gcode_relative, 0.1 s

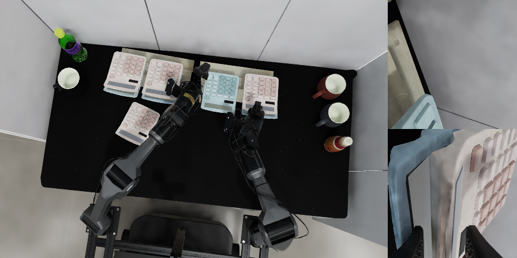R 430 -242 177, 64 -27 -72, 74 -3 67, 25. L 542 -39 172, 78 -35 -52, 47 -21 85, 99. Camera 192 -39 1394, 13 1 -99, 7 -100 0

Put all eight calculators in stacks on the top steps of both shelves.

T1 G91 G1 X-4.6 Y1.4 Z5.4 A0.0 B0.0 C0.0 S23.1
T2 G91 G1 X0.0 Y0.0 Z0.4 A0.0 B0.0 C0.0 S99.4
